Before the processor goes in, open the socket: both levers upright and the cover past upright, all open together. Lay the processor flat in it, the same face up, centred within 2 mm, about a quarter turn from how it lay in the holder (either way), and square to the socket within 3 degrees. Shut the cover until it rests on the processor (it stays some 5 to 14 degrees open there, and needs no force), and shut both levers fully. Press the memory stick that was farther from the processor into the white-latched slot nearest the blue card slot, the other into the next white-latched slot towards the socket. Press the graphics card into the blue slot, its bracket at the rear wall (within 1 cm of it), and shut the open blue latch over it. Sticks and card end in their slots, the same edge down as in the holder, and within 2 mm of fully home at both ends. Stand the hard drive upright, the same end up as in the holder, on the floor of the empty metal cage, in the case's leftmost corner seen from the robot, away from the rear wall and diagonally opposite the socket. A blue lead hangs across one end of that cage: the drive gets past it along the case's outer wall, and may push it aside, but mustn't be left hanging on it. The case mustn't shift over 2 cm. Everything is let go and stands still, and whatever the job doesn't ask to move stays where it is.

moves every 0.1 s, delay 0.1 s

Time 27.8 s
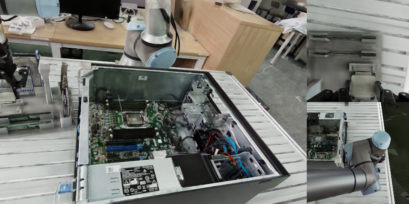C540 R415610358500600500407500463044

R500497500
R500497500
R500497500
R500498500
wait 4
R500491499
R500482499
R504459500500498500490
R509439500500496500490
R522422501500490500490
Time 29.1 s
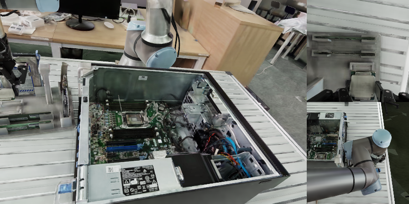C540 R415605358500600500407500463044

R534411502500485500490
R552412503500478500490
R566417504500472500490
R580430505500466500490
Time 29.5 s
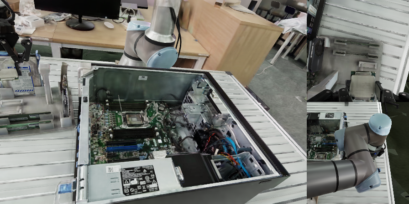C540 R420588358500600500411500455044

R590441506500461500490
R598455507500457500490
R605466508500455500490
R608478509500453500490
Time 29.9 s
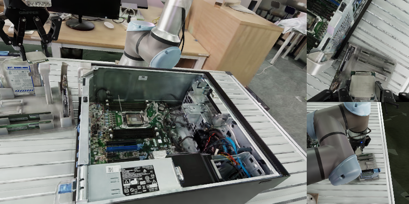C540 R443570359500600500430500428044

R610486509500453500490
R608498509500453500490
R607507509500454500490
R601520509500456500490
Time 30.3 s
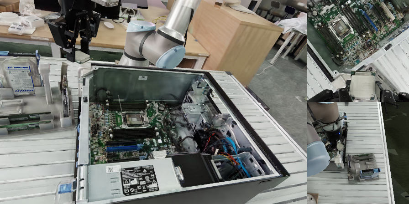C540 R469566360500600500463500407044

R596531508501458500490
R586545507500462500490
R577555507500466500490
R563566506500472500490
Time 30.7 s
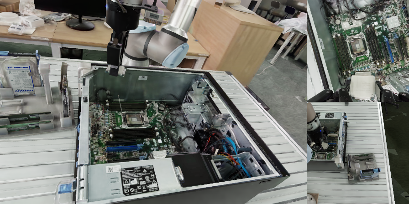C540 R492573362500600500497500400044

R552574505500477500490
R540579504500483500490
R530582503500487500490
R521582503500491500490
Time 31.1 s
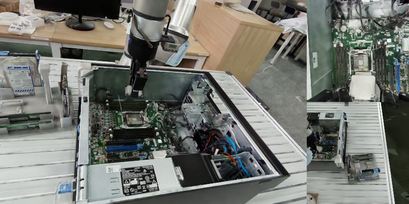C540 R505589363500600500517500402044

R514581503500494500490
R509567502501496500490
R505553502
R503535502
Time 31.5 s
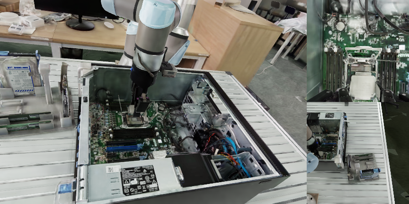C540 R509608363500600500523500403044

R502521502
R501511501
R501506501
R501503501
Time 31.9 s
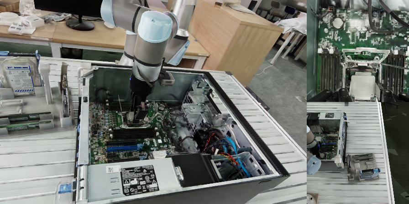C540 R509614363500600500524500403044

R500502501
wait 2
R500502501
R500503501
R500504501
R500505500
R500505500
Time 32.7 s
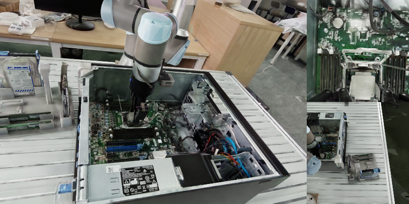C540 R510615363500600500524500403044

R500505500
R500504500
R500502500
hold
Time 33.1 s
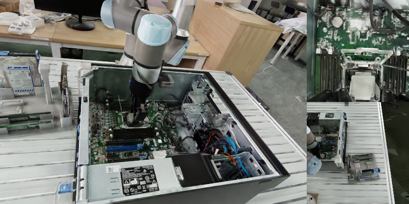C540 R510616363500600500524500403044

hold
hold
R500501501500500500514
R500501501500500500508
R500501501500500500508
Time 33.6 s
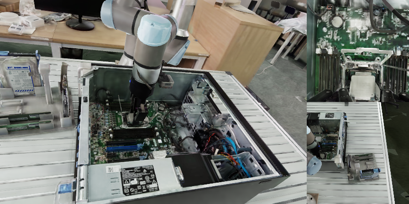C540 R510616363500600500524500403044

R500501500500500500508
R500500500500500500508
hold
hold
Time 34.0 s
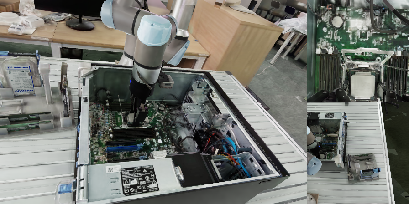C540 R510616363500600500524500403052

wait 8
R501492499
R501484499
R503462500499500500460
R504442500500500500460
R511433502500500500460
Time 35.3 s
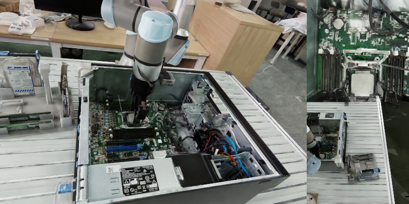C540 R510612363500600500524500403052

R518429504
R536443510500500500460
R553457514500500500470
R562476517500500500485
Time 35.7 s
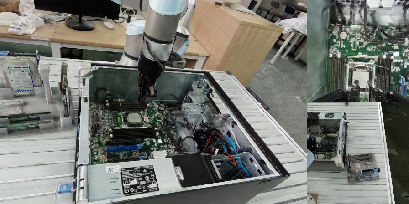C540 R514597364500600500524500403014

R566490518500500500487
R552511514500500500492
R537527510
R520535506
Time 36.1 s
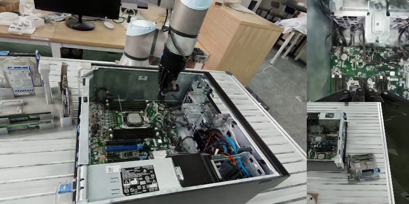C540 R528593368500600500524500403000

R508538503
R495524500
R485510497
R476499495
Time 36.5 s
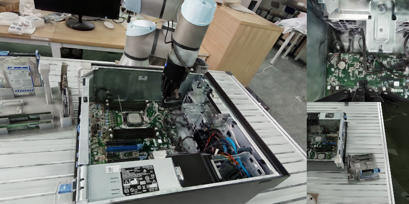C540 R531601368500600500524500403000

R469493493
R465494492
R463495491
R462501491
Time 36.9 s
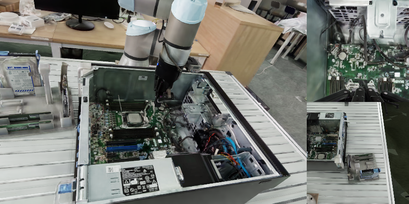C540 R526600367500600500524500403000

R462505491
R463511491
R464517491
R468523493
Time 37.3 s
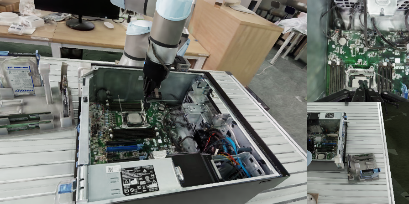C540 R516601364500600500524500403000

R471526494
R477528495
R481528496
R486525497
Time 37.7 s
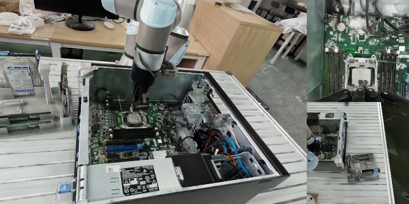C540 R508606363500600500524500403000

R490522498
R494516499
R497511500
R498506501
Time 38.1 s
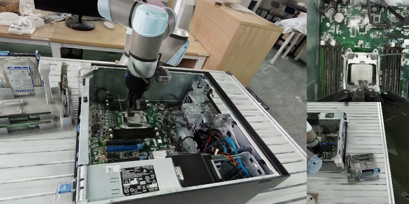C540 R506611362500600500524500403000

R499504501
R500502501
hold
hold
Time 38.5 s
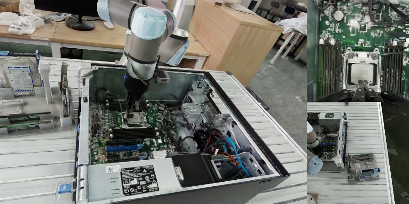C540 R505613362500600500524500403000

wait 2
R498492500
R495484499
R484472497
R472462494501500500500
R459464497512500503500
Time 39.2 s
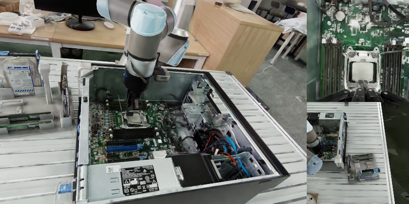C540 R504610362500600501524501403000

R449468500523500506500
R451479509530500508500
R456488516532500508500
R469496523525500507500
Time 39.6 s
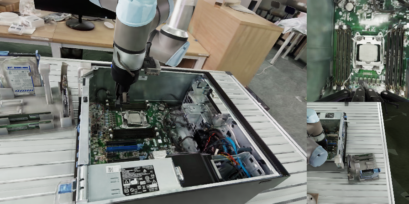C540 R494602362496599515524516404000

R481501526517500505500
R497499523510500503500
R510496518505500501500
R521495515
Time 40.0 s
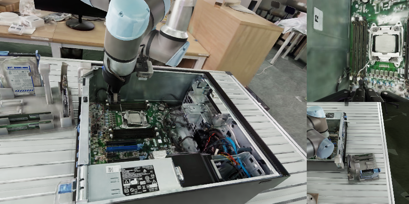C540 R488602368492594532523533408000

R528494512
R532497510
R534500510
R534506509
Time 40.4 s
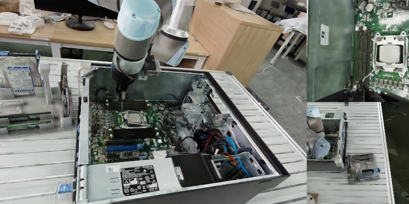C540 R493601371492594533523534409000

R534510509
R532516508
R529520507
R525523506
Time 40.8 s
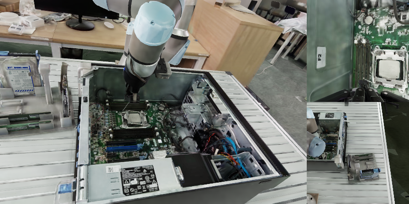C540 R502603373492594533523534409000

R522526506
R517526504
R513525503
R509522502
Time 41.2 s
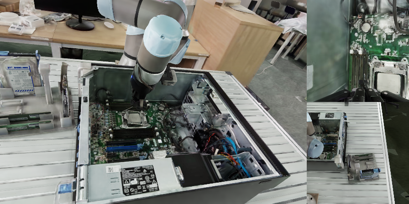C540 R507609374492594533523534409000

R506519502
R504515501
R502511501
R501508500
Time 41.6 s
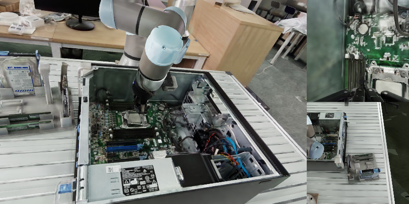C540 R509613375492594533523534409000

R501505500
R501503500
hold
hold
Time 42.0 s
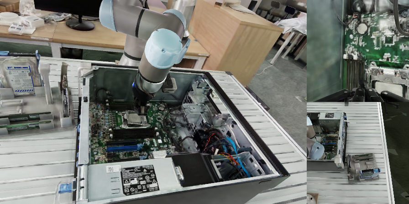C540 R509615375492594533523534409000

hold
R503492497
R505484495
R516469488495500499500
R526454482490500498500
R544449477480500495500
R559447474471500493500
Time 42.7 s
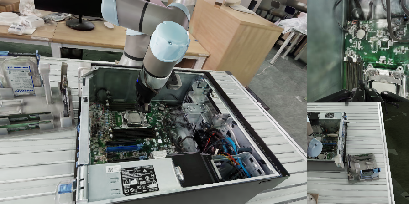C540 R512609372493595530523531408000

R558456468471500492500
R554465463473500493500
R539478462481500495500
R527488462488500497500
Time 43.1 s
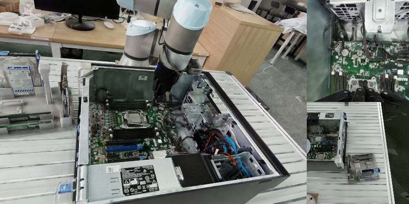C540 R524599366497599511524511403000

R506492468493500498500
R489493475496500499500
R475496481
R466498484
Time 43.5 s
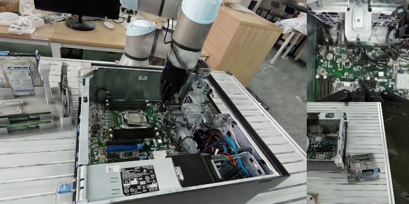C540 R528596357500600501524501403000

R461503486
R459507487
R460513489
R461518490
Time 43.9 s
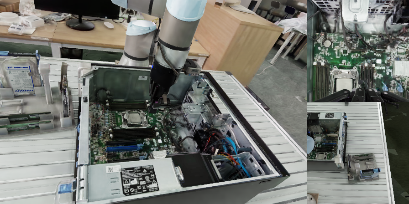C540 R520597354500600500524500403000

R464524491
R467528492
R471531493
R476533494
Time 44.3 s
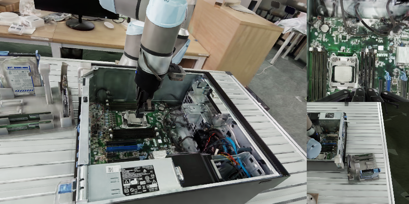C540 R511602352500600500524500403000

R481533495
R486532497
R490527498
R493523499
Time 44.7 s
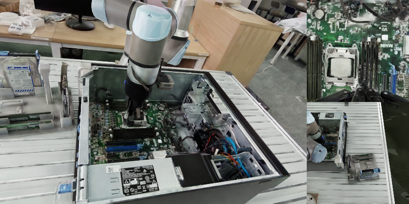C540 R506609351500600500524500403000

R496518499
R497514499
R499509499
R499506500
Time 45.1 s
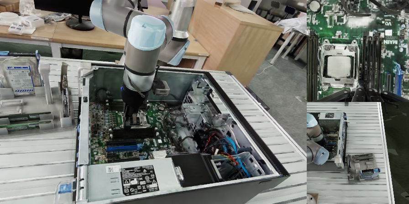C540 R505614350500600500524500403000

R500503500
hold
hold
hold
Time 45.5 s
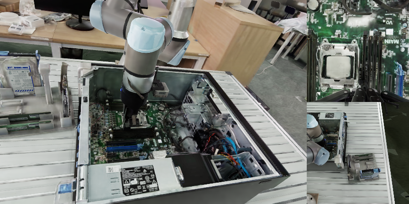C540 R505615350500600500524500403000

hold
R500492500
R500483500
R498459500
R497437498
R491417498
R485404497
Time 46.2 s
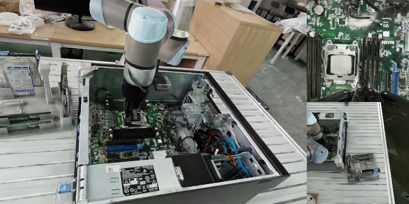C540 R504608350500600500524500403000

R472400496500498500517
R460400495500498500517
R441413493500496500517
R425425491500496500517
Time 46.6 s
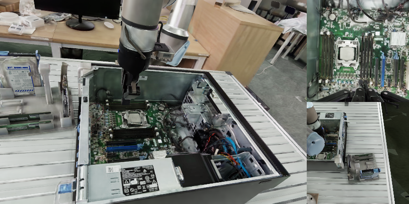C540 R498585349500600500525500403004

R411448489500495500509
R401468487500495500500
R396489486500494500500
R393504486500494500500
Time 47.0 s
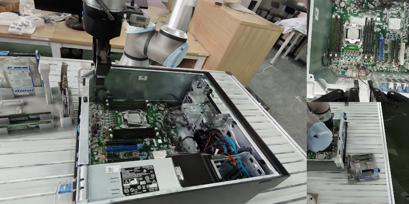C540 R479571346500600500529500404017

R396518487500494500500
R399528487500494500500
R409540488500495500500
R418550489500496500500
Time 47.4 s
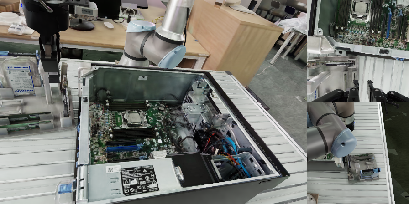C540 R457573343500600500533500406017

R434561491500497500500
R448569493
R465563496
R479556498
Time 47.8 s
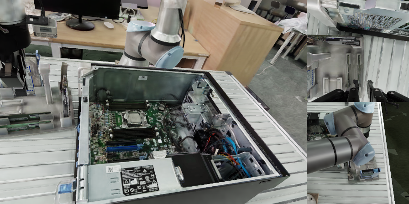C540 R437588340500600500536500407017

R488539500
R494524500
R497513500
R499506500
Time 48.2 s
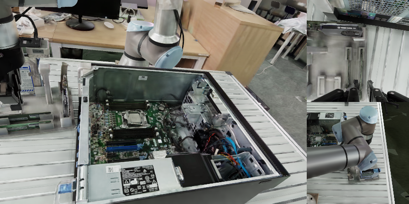C540 R433598340500600500536500407017

R499503500
hold
hold
hold
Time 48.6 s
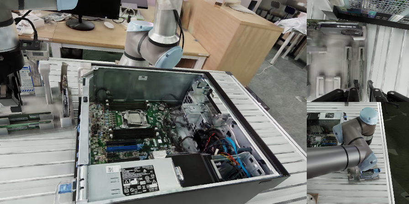C540 R433600340500600500536500407017

hold
R500508500
R501516500
R501533500
R501548500500499500500
R501550500
R501548500
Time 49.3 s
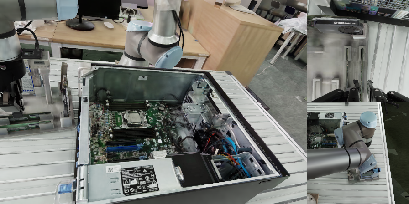C540 R433606340501600500536500407017

R501536500
R501526500
R501516500
R501509500
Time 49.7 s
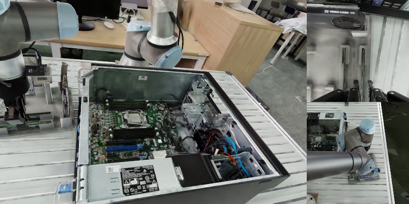C540 R433616340501600500537500407017

R500504500500500500483
R500502500500500500483
R500501500500500500483
hold
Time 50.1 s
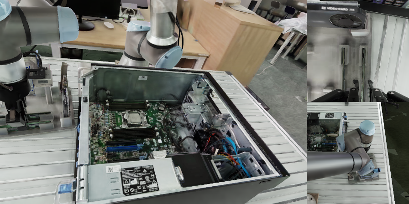C540 R433618340501600500537500407013

R500500500500500500491
R500499500
hold
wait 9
R500495499
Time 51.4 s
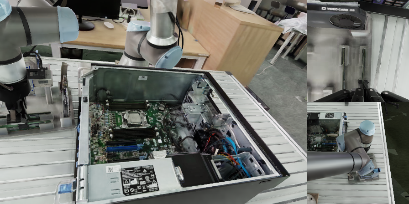C540 R433618340501600500537500407002

R500490499
R500478499
R500468499
R500466499
R500468500
